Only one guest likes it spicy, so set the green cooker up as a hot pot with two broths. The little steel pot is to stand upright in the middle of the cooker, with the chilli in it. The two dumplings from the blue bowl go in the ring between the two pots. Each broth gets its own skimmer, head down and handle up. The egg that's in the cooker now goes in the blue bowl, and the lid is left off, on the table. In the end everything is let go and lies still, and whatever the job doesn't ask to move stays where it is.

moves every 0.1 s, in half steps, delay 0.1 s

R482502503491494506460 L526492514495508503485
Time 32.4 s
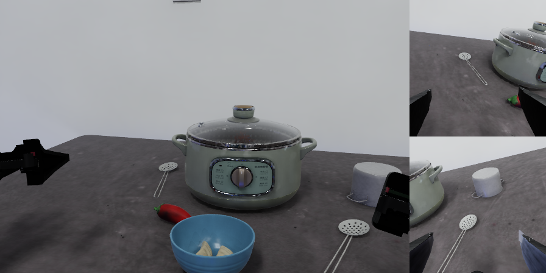C514 R569547348515525596594526478091 L439542385548516586587480455091

R466504505485488512460 L551484528491516506485
R464496505485488514460 L556468533497518505492
R465488507485490514474 L555460538501516504500
R461490508483490513486 L561468536496516507500
R463490507484490510500 L558472535496514509500
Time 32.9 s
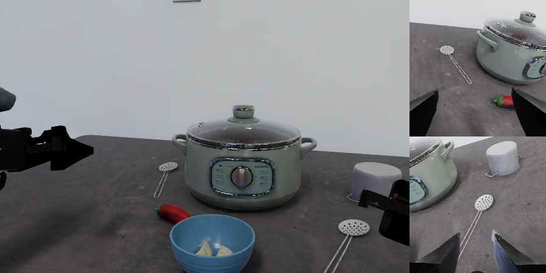C514 R561550348504539592593532483035 L449541390557526578582479447077

R463492507482492511500 L556474535496512509500
R459492508480490511500 L559478537495510512500
R461490508482492509500 L556480535495510512500
R459492508481492507500 L556484535493508512500
R455492511479492505500 L560486534491508515500
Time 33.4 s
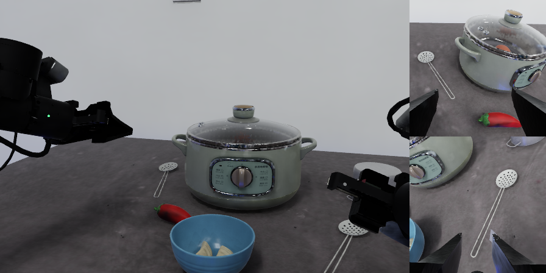C514 R551551349490555583592537486031 L464535398563534570578481440077

R459492510481494505500 L555486531491508515500
R457492511480496503500 L555488531491508515500
R452496512477496500500 L558490533492508517500
R453494512477496500500 L555490531494508516500
R453494512479498497500 L555490531494506516500
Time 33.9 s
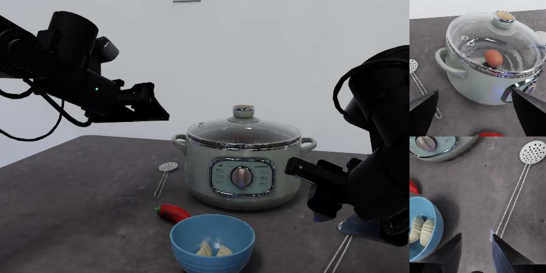C514 R539552350483571569592536486031 L478530407563545563575484436077

R449496511476498496500 L560492534492506517500
R450498513478498495500 L555492531492506517500
R450498513479500491500 L553494530492504518500
R445498512478500487500 L558494533493504520500
R447498511481502488500 L555496529492506518500
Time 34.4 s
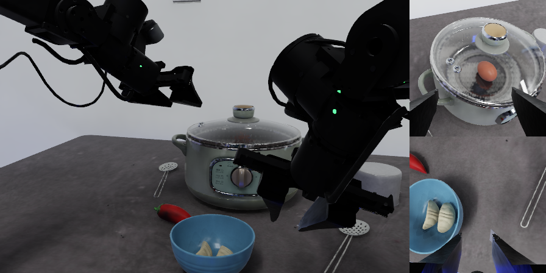C514 R527553351483584551594529483031 L492525415561555557573489433077

R449500511480504485500 L555498529492506518500
R447502511481506482500 L555498529493504520500
R451502510483504482500 L553500528494504518500
R473500507491504488500 L531508515495502514500
R479500507493504487500 L524510512495502514500
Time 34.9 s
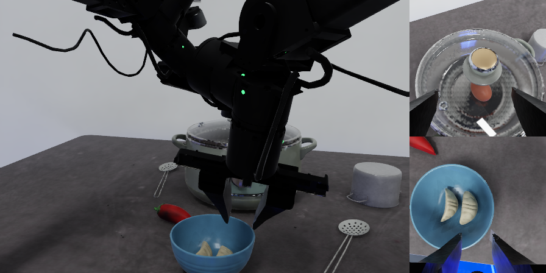C514 R512554352494594533597513479031 L507521423556565552572495431077

R476498510495504487500 L527506516497502513500
R473500509495504487500 L526508514497504511500
R482500509497504488500 L521510511496504509500
R487500507498504490500 L519510510496502509500
R489498507500504492500 L518512506496502509500
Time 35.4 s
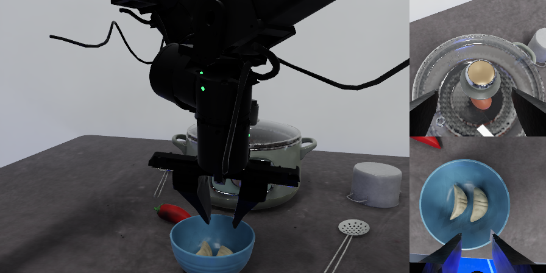C514 R507554353502596527597505477031 L513519427552569551571497430077

R487498507500502492500 L516514504498502509500
R487500507498502492500 L514514507498502507500
R490500509498502492500 L515512509498502507500
R492500508500502494500 L512512507498502507500
R495500505 L507514502498502507500
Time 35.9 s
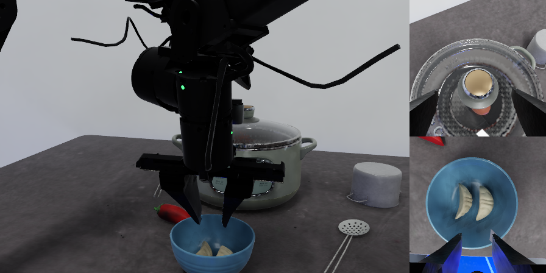C514 R504554354506597525597500476031 L516518428551570550571499429077

R500498506 L504516499
R502498508 L504516499
R502498508 L504514501
R500498508 L504514501
R500500506 L502512501
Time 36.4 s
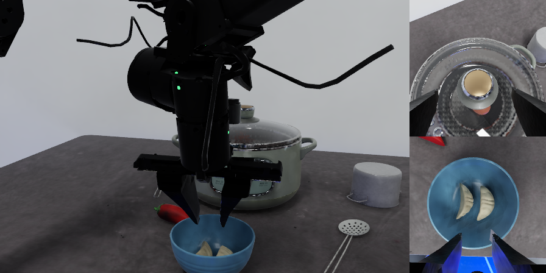C514 R504554354507597525597499476031 L516519428550572549570499429077

L502506500
hold
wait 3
R509518512490506494500 L510528508
R519536524481510488500 L520552515
R517532516481510490500 L519546512
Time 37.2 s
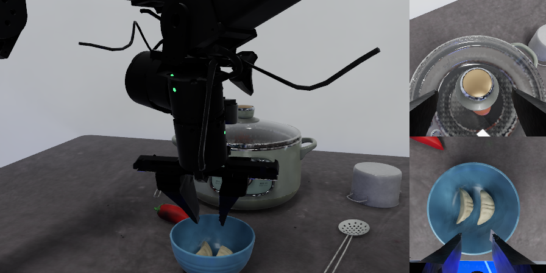C514 R504556357511597523596496473031 L518523429549572548570500429077

R515532511482508492500 L518534514
R511534510484506496500 L519520516
R515538511484506496500 L519522518
R510526506487504497500 L514516513
R502520501492502500500 L506502507
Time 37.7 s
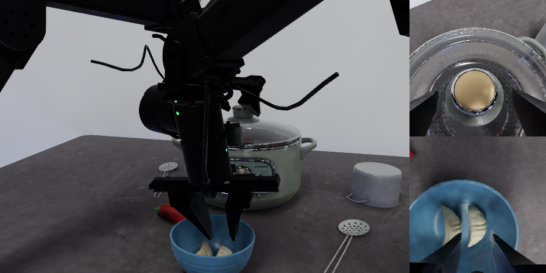C514 R508564361518598511594486468031 L521532432549573548570500429077

R504520499 L503494503
R502522500 L501494504
R501522498 L500494502
R501520498 L500496502
R501520498 L500496502
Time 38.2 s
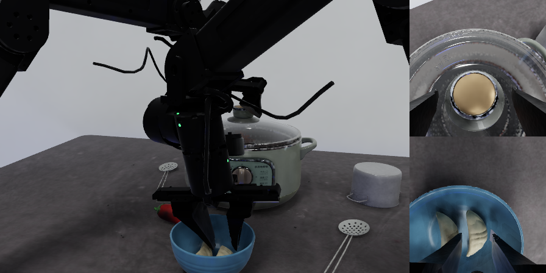C514 R509568361519598509593485467031 L522533432549573548570500429077

R502520500 L500496502
R501514498
R501508498
R499506496
R499504496
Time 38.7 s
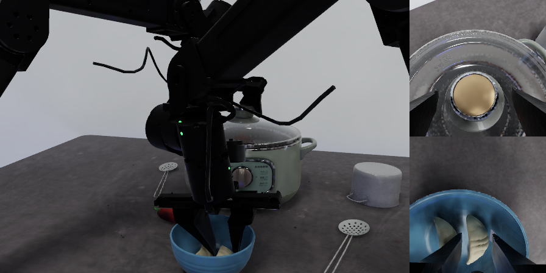C514 R509571362519598509593485467031 L522532432549573548570500429077

R499504496
R499504496
R501504496
R501504498
R500500498
hold
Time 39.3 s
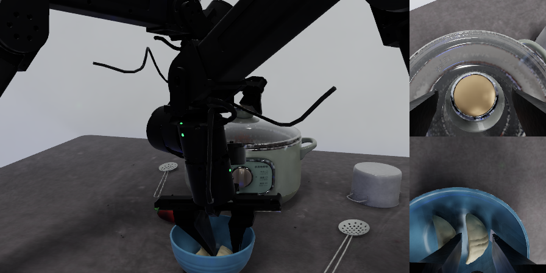C514 R509571361518598507593485467031 L522532433549572548570500429077

hold
R500500500500500500469 L500500500500500500460
R500500500500500500469 L500500500500500500460
R500500500500500500480 L500500500500500500460
R500500500500500500480 L500500500500500500460
R500500500500500500480 L500500500500500500460
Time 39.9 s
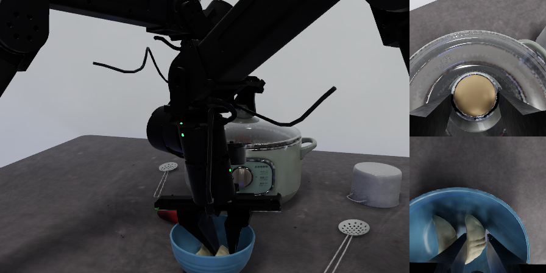C514 R509571361518598507593485467020 L522532433549572548570500429047

L500500500500500500460
R500452502 L496462501
R501404504 L490424502
R509398518502494501490 L464430511501494498490
R520422528502488501490 L441450521505488495490
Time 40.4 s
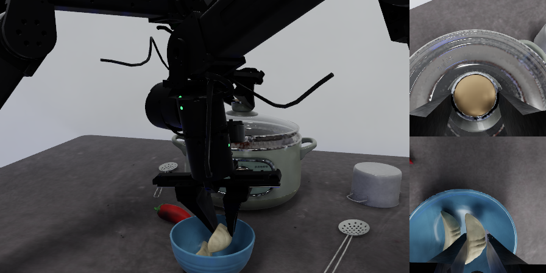C514 R508561363517598509594487468020 L520528432547575547570500429047

R526440537502486501490 L430468526505486495490
R519460524502490501490 L456470524507490494490
R519468532505486503490 L463464524510490491490
R523470548505480503490 L458464521510490489490
R529464565509478504490 L439468526508486490490
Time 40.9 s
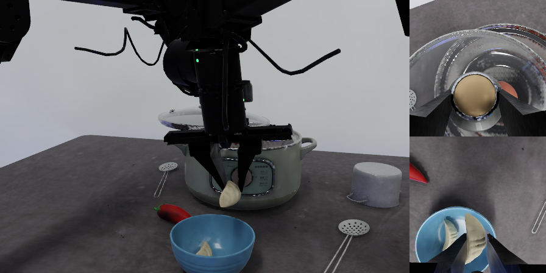C514 R512550369514598512596489475020 L507527436541577549576501435047

R520476546507482502490 L456466528510488491490
R515478544507480502490 L456466528512488491490
R518474555509478502490 L453468525510488491490
R526466568513476501490 L439468528510486491490
R518476547510482499490 L455466526510488491490
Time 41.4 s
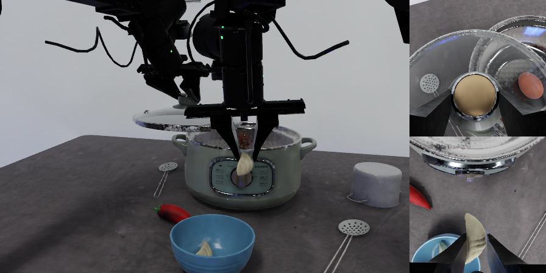C514 R519542384509597521599493490020 L491527440536577553582500443047

R513478544510480499490 L456466528510488491490
R518474553512476497490 L451468527510488491490
R525468566514474498490 L437470528511484493490
R516478547510482499490 L456468524513488493490
R511480545510482498490 L455468526513486493490
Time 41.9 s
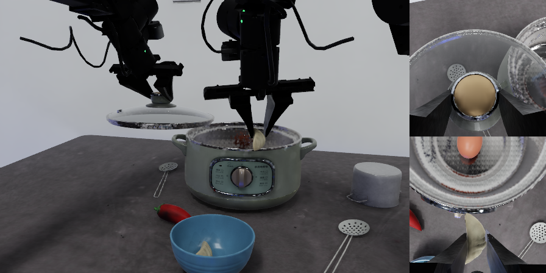C514 R525536396506595530600492505020 L476527445530577557588500453047

R511478551513478495490 L451468527511488493490
R520476561515476494490 L436468531511484493490
R515482544512482497490 L453470526511486495490
R509490543511482495490 L455470526511488495490
R507490552513478495490 L451470525511488493490
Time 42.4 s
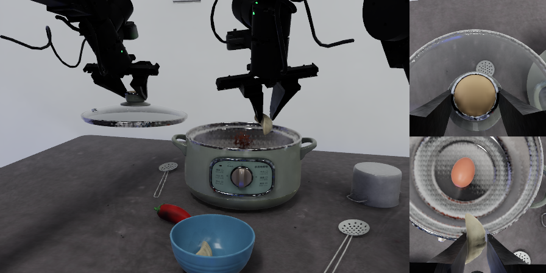C514 R529531406505592539597487519020 L462527449523577560593501464047

R512490563515476492490 L435470529511484495490
R508492546511484495490 L451468527514486497490
R503498545511484495490 L453472526514486497490
R503502553515480492490 L451476527513488495490
R508502564516476492490 L436476531513484495490
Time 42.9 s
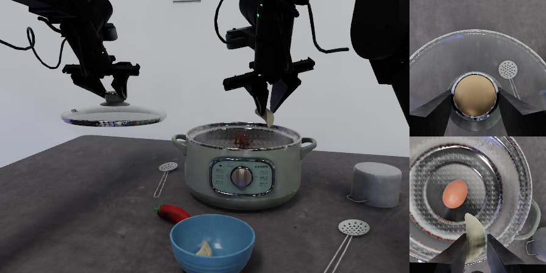C514 R531530417504589546593480531020 L450528453517577562596500473047

R504500547513484495490 L449472527514486497490
R502502547513484493490 L463490524514490497490
R498508556514480490490 L469512524514492497490
R502514565516476490490 L459526527512490497490
R503508543511484493490 L471504524512492497490
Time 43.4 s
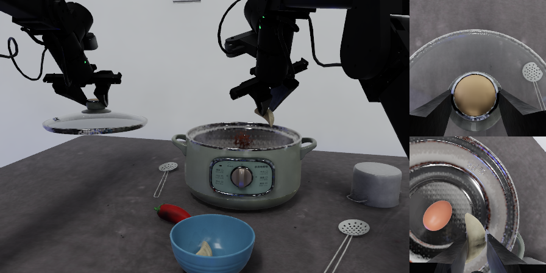C514 R533532427503584554586470541020 L438532455512576564598500482047

R501514543513486495490 L487512522514496497490
R499524554515484492490 L501530518514500497490
R502536564514480490490 L502546516512502497490
R501528545511486493490 L501522518512500497490
R496536532508492498490 L501520520514500498490
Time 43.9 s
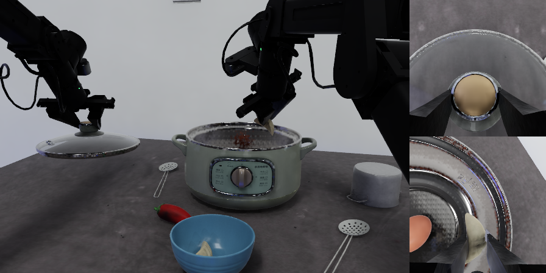C514 R535540439503580560577459550020 L433547456509577563599500486047

R492544527506496500490 L502524522516500498490
R494552524507496502490 L501532520514500498490
R496548524505496503490 L500528516512500499490
R497524519505498503490 L501500518514500498490
R495512520507498502490 L504492522514502498490
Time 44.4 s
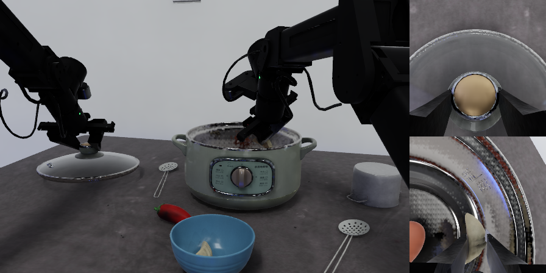C514 R535551442503579561574458552020 L432559456509577563599500487047

R494516518 L504492522514502498490
R494524518 L503500518512500499490
R496522516 L502500514510500498490
R498516515 L503494518512500497490
R498510515 L504492517512500497490
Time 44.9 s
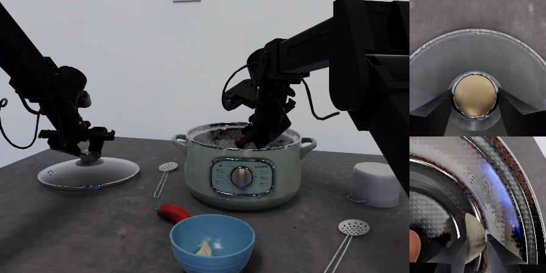C514 R534555444503579562574457552020 L432563456509576565599500486047

R496508516 L504494516510500499490
R496512516 L503498512508500498490
R495510514 L502498510508500498490
R496506509 L504496507506500499490
R496506509 L502496508
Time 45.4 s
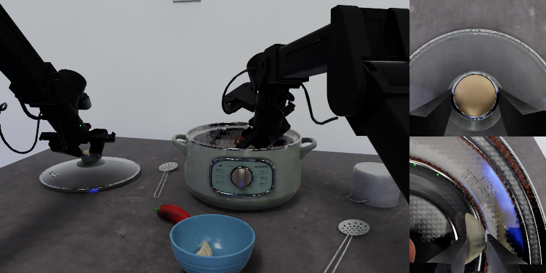C514 R535557446503578563574457551020 L432564458509574567599500487047

R496506507 L503496505
R496506507 L503496505
R496506507 L503496505
R497504505 L503496503
R497504505 L503496503
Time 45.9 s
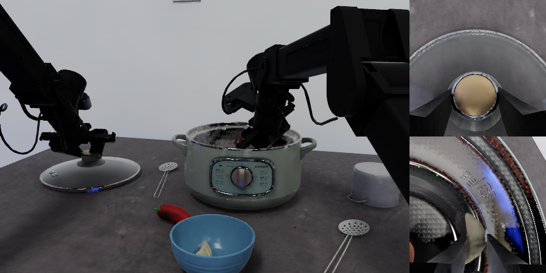C514 R534557446502578563574456551020 L432564458509573568599500487047

R497504503 L503496503
R498504500 L500496502
R498504500
R498504500
hold
hold
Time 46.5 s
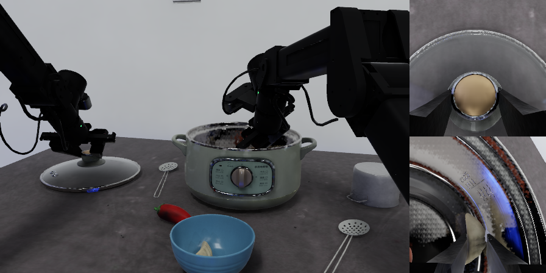C514 R534557447502577564574457551020 L432564458509573568599500487047

R498502499498500500514 L500498502502502500518
R498502499498500500513 L500498502502502500518
R500502498498500500510 L500498500500500500515
R504488499 L496510491494500501500
R504486501 L498514490492500502500
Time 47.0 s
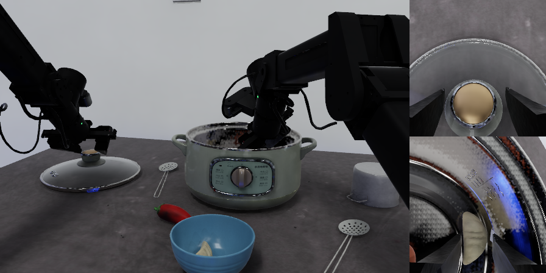C514 R534559447500578562574458552032 L433562460510570570599499486064

R504488499 L498510492
R504490499 L497508495
R510464489502502501500 L505470470496500499500
R515440480500502502500 L510434444493498498500
R512430481501504506500 L528442431490498494500
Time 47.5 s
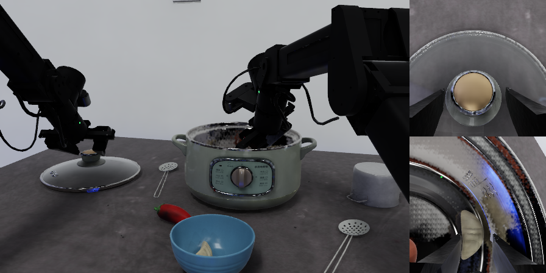C514 R534555445500578563575458552032 L433560456510573568599499486064

R503440481502506508500 L538480430486496493500
R493454481499506511500 L541512427480494495500
R492474485498502509500 L525508452487494497500
R499476482498504509500 L524500457491494496500
R507468478501508510500 L531502445488496495500
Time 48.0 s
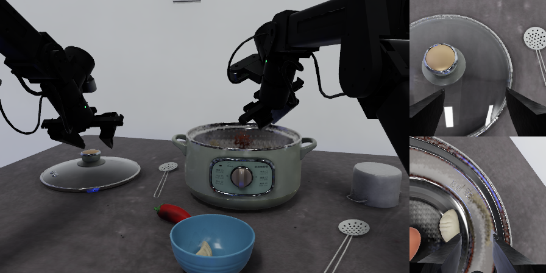C514 R536542442499577564579461547032 L441554442513578562599494487064

R514460476501510512500 L541502434484496496500
R511470485502508510500 L528502456489496497500
R520488482500510508500 L524504455489496499500
R531498476498512509500 L531504445487496499500
R541490475501514510500 L540502432485498498500
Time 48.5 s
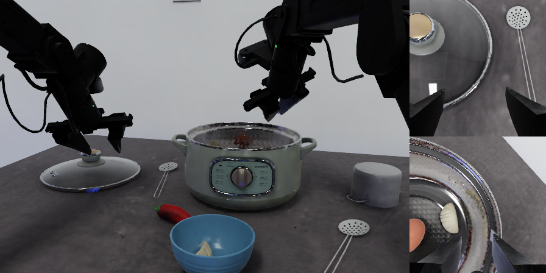C514 R539536437499577564585467541032 L449553430515582555599490489064

R530486488504510509500 L525502454489498499500
R530490488504510509500 L522504455488498501500
R530498482502512510500 L529502445488498501500
R542496477502516510500 L540500432486500502500
R530492488506510507500 L524500455492498502500
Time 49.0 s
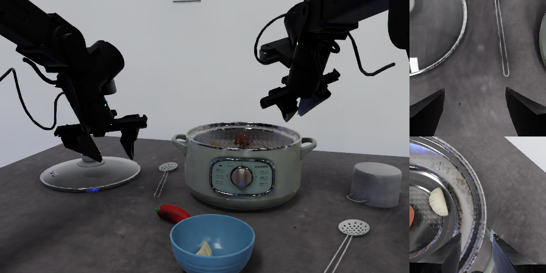C514 R548535431501577564591473531032 L459553417517587546598487488064

R528496489506510507500 L520504456490498502500
R533502483504512509500 L528502447490500502500
R542502479502516510500 L538502432488502503500
R530498488504510507500 L522500455493500504500
R528502487504510507500 L520500458493498506500
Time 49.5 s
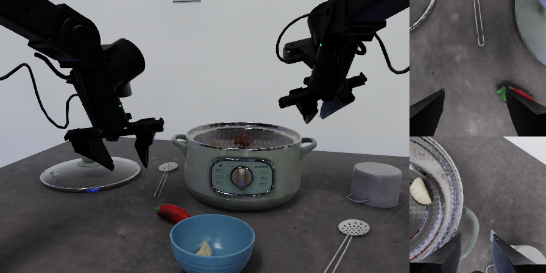C514 R556535427504576565595477521032 L467553406518590540598487486064

R529510482504512507500 L528498449493500506500
R538512480504516509500 L539498436491504504500
R529506491504510507500 L520500458493500506500
R527508491506510507500 L519502460496500507500
R527516485504512509500 L527500452496502507500
